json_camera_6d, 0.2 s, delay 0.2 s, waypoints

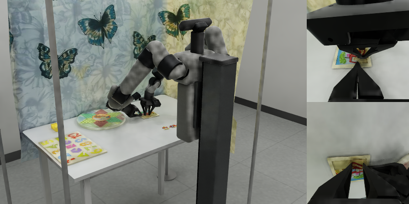R -37 67 2140, -11 95 28, -86 5 -50, 27. L -77 75 2136, 72 37 58, 46 36 -81, 0. Camera 818, 0 -94 -34
{"right": {"position": [-0.037, 0.067, 2.140], "rotation": [0.494, 0.297, -0.817, -0.863, 0.052, -0.503], "gripper": 0.027}, "left": {"position": [-0.077, 0.075, 2.136], "rotation": [0.510, -0.856, -0.086, 0.465, 0.358, -0.810], "gripper": 0.000}}

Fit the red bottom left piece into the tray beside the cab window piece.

{"right": {"position": [-0.036, 0.071, 2.141], "rotation": [0.494, 0.298, -0.817, -0.864, 0.060, -0.500], "gripper": 0.022}, "left": {"position": [-0.077, 0.098, 2.130], "rotation": [0.513, -0.857, -0.038, 0.465, 0.315, -0.827], "gripper": 0.000}}
